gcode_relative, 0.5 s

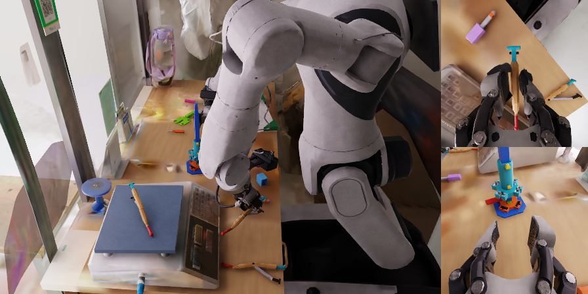R 392 -132 71, 17 95 -26, 98 -18 0, 47. L 207 261 99, -33 -36 -87, -72 69 -1, 11. Camera 245 1013 825, 6 -81 -58, -100 -7 0

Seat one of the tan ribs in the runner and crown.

T1 G91 G1 X0.0 Y0.0 Z0.0 A0.0 B0.0 C0.0 S48.2
T2 G91 G1 X54.7 Y-31.7 Z20.2 A3.4 B-11.2 C-3.9 S0.0
